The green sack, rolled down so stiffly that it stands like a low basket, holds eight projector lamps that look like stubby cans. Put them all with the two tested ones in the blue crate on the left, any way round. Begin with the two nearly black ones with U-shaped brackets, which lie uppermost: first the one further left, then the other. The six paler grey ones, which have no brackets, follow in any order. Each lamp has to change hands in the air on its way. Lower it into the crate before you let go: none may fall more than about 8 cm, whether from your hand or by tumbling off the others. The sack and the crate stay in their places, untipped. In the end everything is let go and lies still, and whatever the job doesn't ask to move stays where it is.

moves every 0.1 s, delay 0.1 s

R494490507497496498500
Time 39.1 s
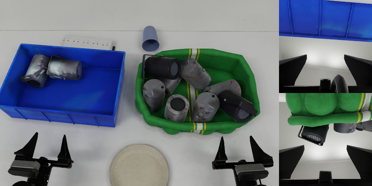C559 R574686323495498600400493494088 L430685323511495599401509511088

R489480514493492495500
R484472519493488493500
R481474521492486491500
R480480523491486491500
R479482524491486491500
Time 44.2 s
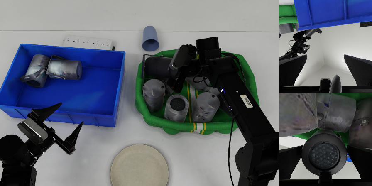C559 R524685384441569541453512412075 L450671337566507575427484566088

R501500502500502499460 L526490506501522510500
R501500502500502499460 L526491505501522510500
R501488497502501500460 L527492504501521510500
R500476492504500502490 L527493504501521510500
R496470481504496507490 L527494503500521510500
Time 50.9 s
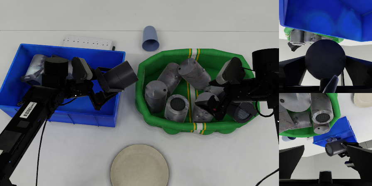C559 R547658341442575531438484423088 L474676363577546543448507585076

R537512495496511485500 L482502517497479497490
R536512495496511486500 L483502517497479497490
R534511495496511486500 L483502518497479497490
R532510495496510487500 L484503517496479497490
R531510495495510487500 L486504516496479497490
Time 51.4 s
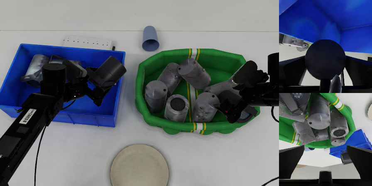C559 R562661340462585537425495435088 L466682368560552560423517562076

R530509495495510488500 L488505516496479497490
R528509495496510488500 L489505517497479497490
R525509495496509488500 L490508518496479498490
R523508496496509489500 L491511518496478498490
R520508497496509490500 L492514519495479498490
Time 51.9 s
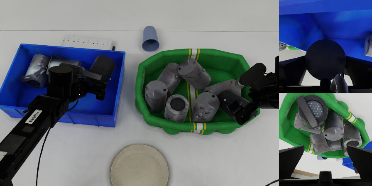C559 R573662340481590539417506444088 L461690371540561569408524531076

R518507496496509490500 L493514520496479498490
R515507496496508491500 L496515521498484499490
R513506497496506493500 L498515519501489499490
R511506497497505494500 L499511518503493499490
R508505497497504496500 L500501515504496499490
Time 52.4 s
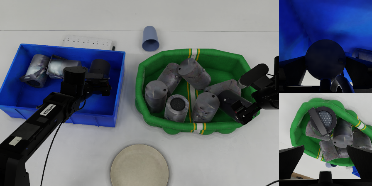C559 R579664339493592538413513452088 L460701377525567570404526509076

R507505497497503496500 L500500512505498499490
R507505497497503497500 L501500511505499499490
R507505497497503497500 L501500511505499500490
R506505497497503497500 L500501509505499500490
R506505497497502497500 L500500509505499500490
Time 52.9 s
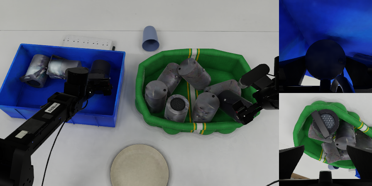C559 R580664339496593538413515454088 L460705378524567570404527508076

R506506497497502497500 L500500509505499500490
R506506497497502497500 L500500509505499500490
R506505497498502497500 L500499509505499500490
R506504498498502497500 L500497507504499500490
R505503498498502497500 L499497506503499500490
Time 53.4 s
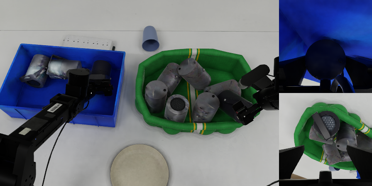C559 R581665339497593537412515454088 L460707380525566571404527508076

R504504498498502498500 L499496505503499500490
R504503498498502498500 L499496505503499500490
R504503498498501498500 L499496505503499500490
R503503498 L499496505503499500490
R502502498 L499496504
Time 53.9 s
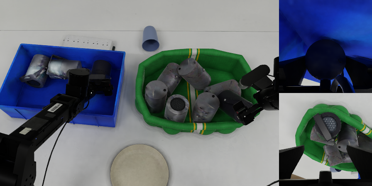C559 R582665339499593537412516455088 L460707380524566571404527508076

R501501498 L499497503
L500497502
L500498501
hold
hold
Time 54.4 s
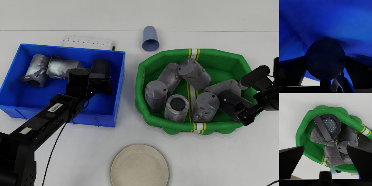C559 R582665338499593536412516455088 L460706381524564573404527508076

R500512499 L500499500500500500514
R500523499 L500499500500500500513
R500528505 L500499500500500500511
R500526512 L500502498
R500526516 L496496487
